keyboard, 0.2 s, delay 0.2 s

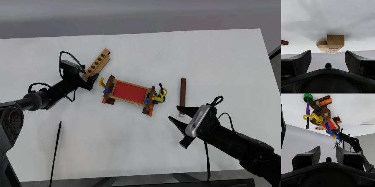R 109 548 113, -69 49 54, -62 -2 -78, 35. L -227 737 344, 49 51 71, -83 2 56, 69. Camera 774, 0 95 31, 100 0 0

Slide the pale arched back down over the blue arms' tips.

R> a2 s1 q1
